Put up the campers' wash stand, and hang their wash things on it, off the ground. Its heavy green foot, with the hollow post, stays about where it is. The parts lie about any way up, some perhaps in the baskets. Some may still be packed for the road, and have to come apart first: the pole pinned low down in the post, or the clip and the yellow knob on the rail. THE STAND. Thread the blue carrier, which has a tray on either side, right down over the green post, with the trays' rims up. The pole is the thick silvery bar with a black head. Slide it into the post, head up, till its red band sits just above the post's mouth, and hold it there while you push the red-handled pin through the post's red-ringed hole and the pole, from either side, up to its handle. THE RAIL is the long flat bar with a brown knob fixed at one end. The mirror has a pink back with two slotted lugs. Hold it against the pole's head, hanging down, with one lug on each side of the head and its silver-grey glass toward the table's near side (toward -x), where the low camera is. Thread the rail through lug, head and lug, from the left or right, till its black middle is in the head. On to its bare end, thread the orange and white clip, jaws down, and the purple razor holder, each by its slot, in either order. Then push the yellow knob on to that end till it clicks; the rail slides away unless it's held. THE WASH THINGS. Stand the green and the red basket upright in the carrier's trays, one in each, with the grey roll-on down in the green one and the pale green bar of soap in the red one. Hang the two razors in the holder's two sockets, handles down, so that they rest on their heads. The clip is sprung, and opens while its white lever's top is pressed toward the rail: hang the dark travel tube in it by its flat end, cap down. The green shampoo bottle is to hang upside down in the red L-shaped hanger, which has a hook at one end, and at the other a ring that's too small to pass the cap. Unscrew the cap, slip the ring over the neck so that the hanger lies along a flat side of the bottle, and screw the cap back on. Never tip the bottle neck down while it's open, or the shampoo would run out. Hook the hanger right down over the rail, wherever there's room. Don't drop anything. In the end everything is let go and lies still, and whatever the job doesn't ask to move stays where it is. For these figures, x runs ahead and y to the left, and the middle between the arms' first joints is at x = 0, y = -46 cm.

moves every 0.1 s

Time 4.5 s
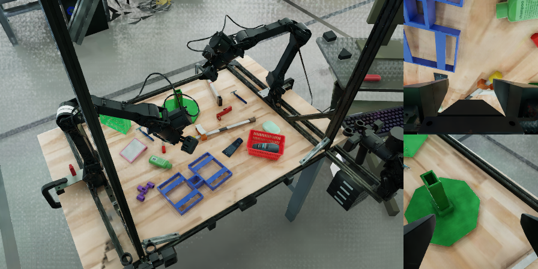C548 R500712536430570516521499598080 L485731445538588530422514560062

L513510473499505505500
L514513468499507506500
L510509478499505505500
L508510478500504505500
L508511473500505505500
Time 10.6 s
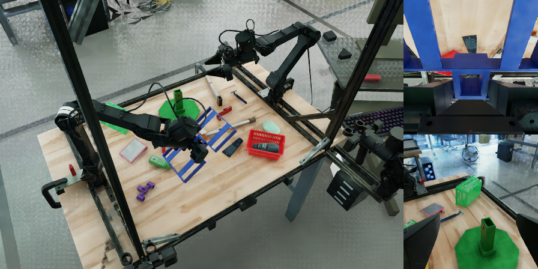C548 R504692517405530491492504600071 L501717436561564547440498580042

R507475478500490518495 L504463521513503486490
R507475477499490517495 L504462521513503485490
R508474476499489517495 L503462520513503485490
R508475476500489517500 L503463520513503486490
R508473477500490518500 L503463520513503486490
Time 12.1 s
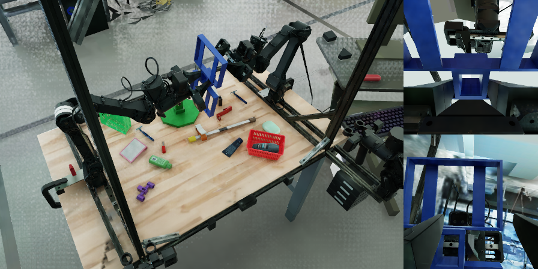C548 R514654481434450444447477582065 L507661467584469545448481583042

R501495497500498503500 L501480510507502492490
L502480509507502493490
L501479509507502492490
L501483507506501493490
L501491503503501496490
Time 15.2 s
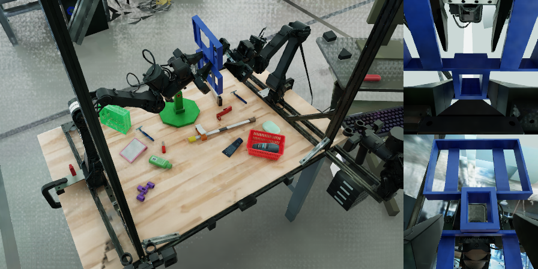C548 R513653481435449443447476581065 L509647474578447534448477582042

R491498495
R489496494
R491496495500501499500
R493496496
R495497496
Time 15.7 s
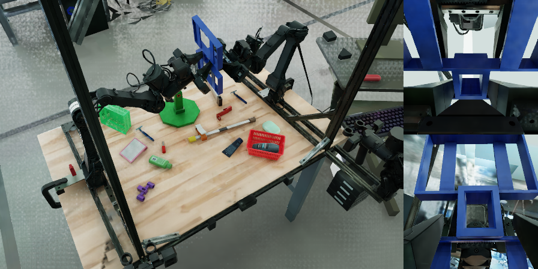C548 R509652478434450443447477582065 L509647474578447534448477582042

R497498498
R495498497
R494496495
R496497497500500500460
R498499499500500500460
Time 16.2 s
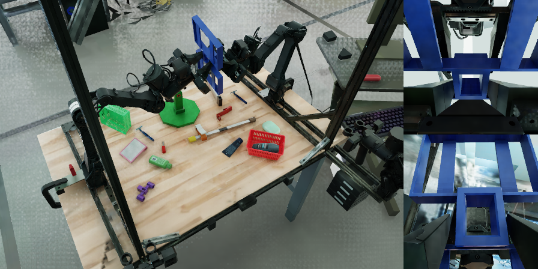C548 R507651476434450444447477582047 L509647474578447534448476582042

R500500500500500500460
R500500500500500500460
R499501500500500500460
R499501500500500500460
hold
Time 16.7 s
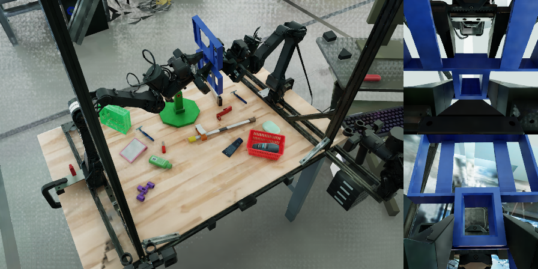C548 R507650477434450444447477582042 L509647474578447534448476582042

hold
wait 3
L500500499500500499515
L500501500500500499515
L500500500500500500514
L501502501
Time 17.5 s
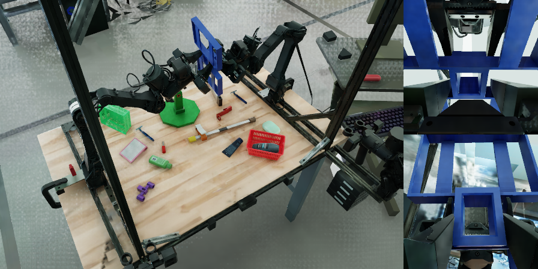C548 R507651476434451443447477582042 L509647474577447534448477582056

hold
hold
hold
L493505496
L488510494
L487511494
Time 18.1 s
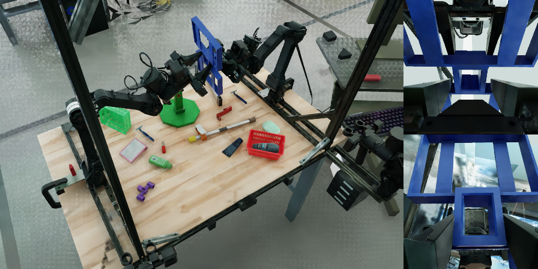C548 R507651476434450443447477582042 L506649472578447534448477582056

L493507496
L494505498
L494505497
L494506497
L495505497
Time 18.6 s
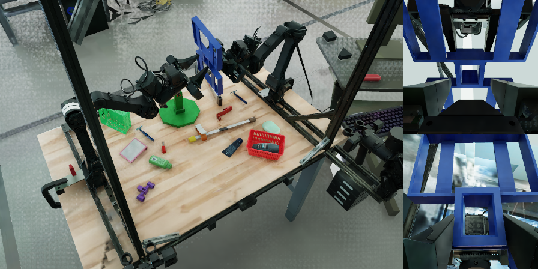C548 R507651476434450444447477582042 L502651471577447535448477582056

L496505498
L496505498
L496504498
L496504499
L497503498
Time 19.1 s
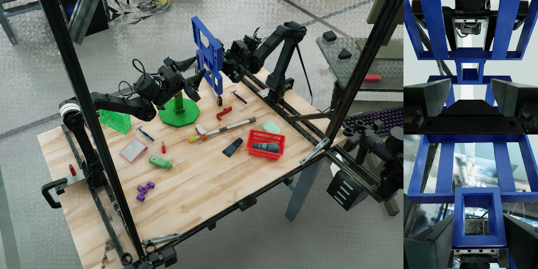C548 R507651476434450444447477582042 L500653470577447535448477582056

L498502499
hold
hold
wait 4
R495508506502501495490 L488503493500500501500
R491517511504502491490 L475507485500500503500
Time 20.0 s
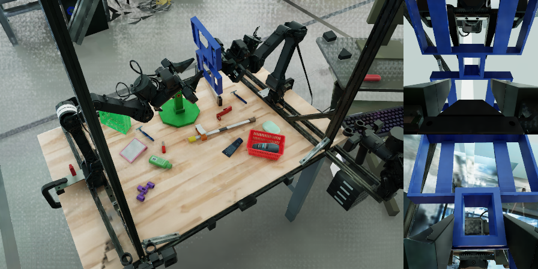C548 R506653478432454443447478582042 L497654468578448534448477582056

R493514509503502493490 L482506489
R492515508502502492490 L482506489499500502500
R490517511503502490490 L476508485499500503500
R488522514504503488490 L469510482499500504500
R488522514504503488490 L469509482500500504500
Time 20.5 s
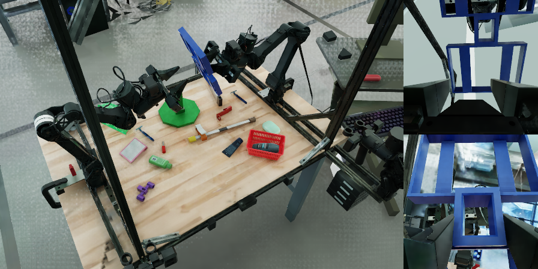C548 R501662484423469445448482583042 L484657460581452535449475583056

R488522514504503488490 L470510482500500504500
R488522514504503488490 L470509482500500504500
R488522514504502488490 L469509481499500504500
R488521514504502488490 L469509481499500504500
R488521514504503488490 L470510482500500504500
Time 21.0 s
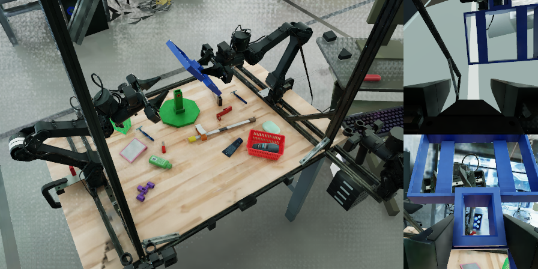C548 R495673491416490447448487584042 L468661451584457535451472583056

R489521514504503488490 L470511482500500505500
R488523515504503488490 L470512482499500505500
R488521514504503489490 L472512483499500505500
R487524515504503487490 L473511484499500504500
R485528518505504485490 L473509484499499504500
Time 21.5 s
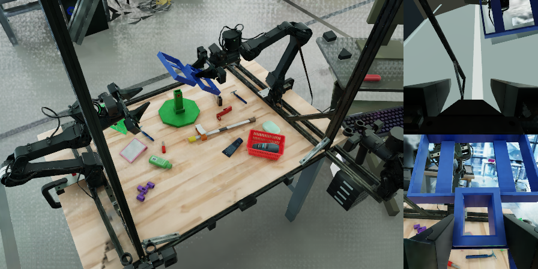C548 R489684499413512452451491587042 L453666442586463535454470583056

R489521513504502488490 L481506489
R489520513504503489490 L491501495
R486524516504503487490
R489520513503503489490
R489520514504503489490
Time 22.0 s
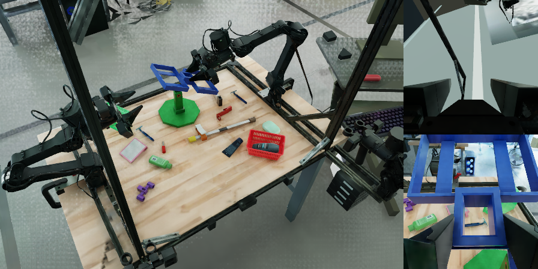C548 R484696507415533458454496589042 L450666439586464535453469583056

R488524515505503487490
R489521515504503489490
R489521514504503488490
R487524516504503486490
R490519514503503489490
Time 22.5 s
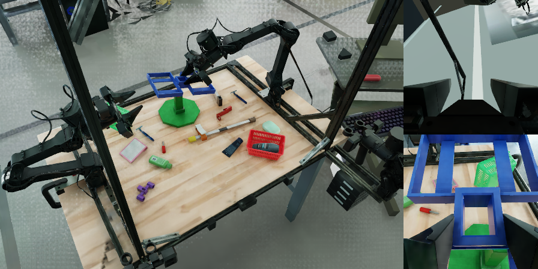C548 R479706514422552465458498591042 L450666439586464535453469583056

R491519512503502491490
R491517511503502491490
R491516512503502491490
R493514509503502492490
R496508505502501496490
